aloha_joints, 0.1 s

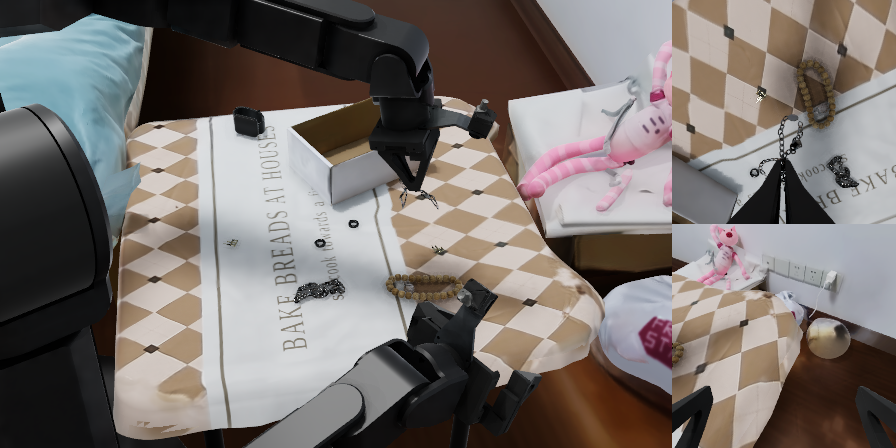R joints 5 11 -6 -104 -11 3 32, 436 -280 70, 92 0 -39, 0 -100 1, 99. L joints 75 -7 -91 66 79 2 -72, 520 -56 133, 8 -15 -99, -85 -53 1, 3. Camera -76 -633 764, 48 59 -65, 77 -63 0
[1.317, -0.116, -1.587, 1.145, 1.377, 0.028, -1.256, 0.03, 0.090, 0.187, -0.097, -1.817, -0.198, 0.053, 0.566, 0.99]

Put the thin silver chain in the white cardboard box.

[1.384, -0.179, -1.546, 1.219, 1.424, 0.137, -1.327, 0.00, 0.090, 0.187, -0.097, -1.817, -0.198, 0.053, 0.566, 0.99]
